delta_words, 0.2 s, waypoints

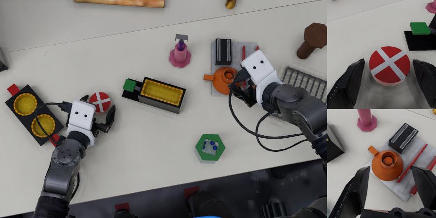R 174 876 316, -44 71 55, 79 1 62, 51. L -152 935 274, 29 44 85, 95 0 -32, 66. Camera 958, 0 96 27, 100 0 0

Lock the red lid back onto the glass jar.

R right 0 tipaway 0 open 1 L right 1 up 1 away 1 tipaway 0 open 1
